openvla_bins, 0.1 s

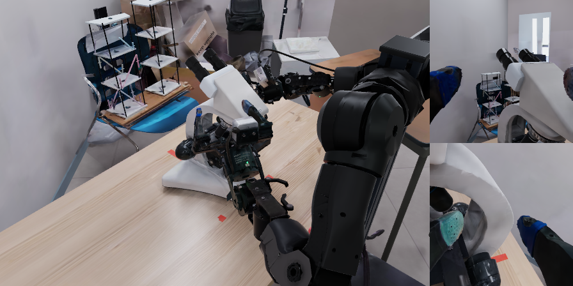R 30 -112 1007, -95 25 -19, -31 -85 42, 54. L 15 -74 768, -28 -89 35, 94 -19 27, 93. Camera 768, 0 -79 -61

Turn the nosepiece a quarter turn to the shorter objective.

128 127 128 127 129 129 146 134 123 140 127 122 123 255
